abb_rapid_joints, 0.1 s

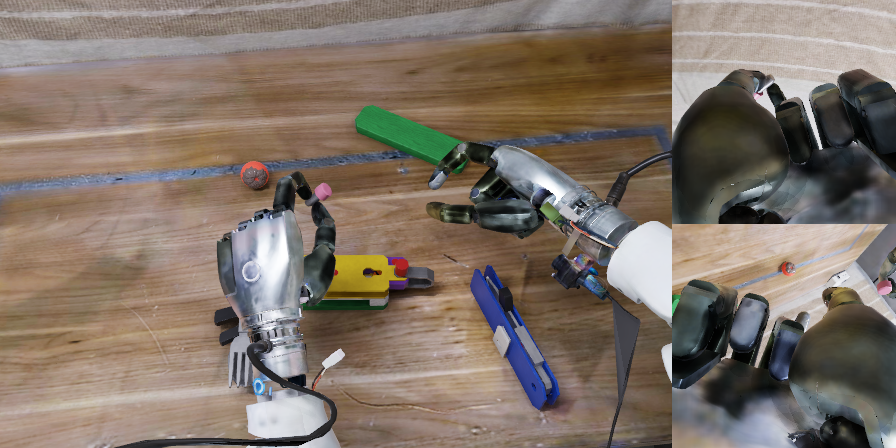R joints -59 -31 7 -136 -2 -33 29, 510 -144 216, 24 86 -46, -94 32 10, 24, tips -9 -142 244, -9 -173 244, 5 -144 145, 30 -140 147, 46 -147 132. L joints 33 33 69 -120 18 57 63, 517 -8 229, 83 -41 -38, 56 60 57, 6, tips -41 156 228, -41 172 227, -22 150 141, 1 149 140, 15 160 128. Camera 29 42 881, 57 -9 -82, -15 -99 0
T_ROB_R: MoveAbsJ [-58.6,-31.4,7.2,-136.0,-2.4,-33.4,29.4], vmax, fine, tool0;
T_ROB_R: g_MoveTo 24.1;
T_ROB_R: Set_thumb [-9.3,-141.9,243.8];
T_ROB_R: Set_index [-8.5,-173.3,243.6];
T_ROB_R: Set_middle [4.7,-144.0,145.3];
T_ROB_R: Set_ring [29.8,-139.6,146.7];
T_ROB_R: Set_little [46.4,-147.1,132.5];
T_ROB_L: MoveAbsJ [32.9,32.9,69.4,-120.4,18.3,56.8,63.3], vmax, fine, tool0;
T_ROB_L: g_MoveTo 6.3;
T_ROB_L: Set_thumb [-41.1,155.7,228.1];
T_ROB_L: Set_index [-40.7,171.6,227.1];
T_ROB_L: Set_middle [-21.8,149.7,141.5];
T_ROB_L: Set_ring [0.9,149.0,140.3];
T_ROB_L: Set_little [15.2,159.9,128.1];

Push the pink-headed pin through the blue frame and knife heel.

T_ROB_R: MoveAbsJ [-59.7,-24.4,4.6,-139.7,-0.6,-39.2,25.3], vmax, fine, tool0;
T_ROB_R: g_MoveTo 26.7;
T_ROB_R: Set_thumb [-9.0,-142.5,243.6];
T_ROB_R: Set_little [46.3,-147.3,132.4];
T_ROB_L: MoveAbsJ [36.9,31.3,65.6,-119.8,25.0,55.1,58.3], vmax, fine, tool0;
T_ROB_L: g_MoveTo 0.0;
T_ROB_L: Set_thumb [-41.0,155.7,228.1];
T_ROB_L: Set_index [-40.7,171.5,227.1];
